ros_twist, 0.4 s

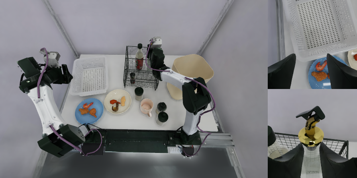R 548 -93 270, 100 5 4, 5 -100 1, 27. L 285 412 290, 83 -6 -56, -7 -100 0, 56. Camera -123 10 837, 51 2 -86, 2 -100 -1

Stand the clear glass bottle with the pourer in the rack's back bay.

right_twist: {linear: {x: 0.000, y: -0.001, z: 0.002}, angular: {x: 0.00, y: 0.00, z: 0.00}}
right_gripper: {position: 0.000}
left_twist: {linear: {x: 0.000, y: 0.000, z: 0.000}, angular: {x: 0.00, y: 0.00, z: 0.00}}
left_gripper: {position: 0.056}
